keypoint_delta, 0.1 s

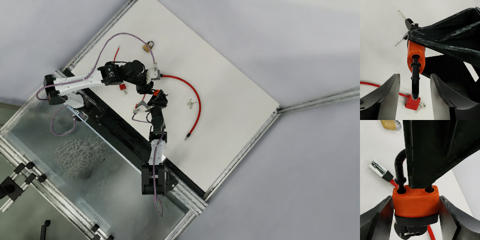R -119 1096 227, -24 11 96, 69 -68 25, 46. L -142 1059 244, 71 69 -13, 10 -29 -95, 31. Camera 1277, 0 100 8, 100 0 0

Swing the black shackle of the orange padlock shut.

R500500500531470511469531489 L500500499497509531503491471
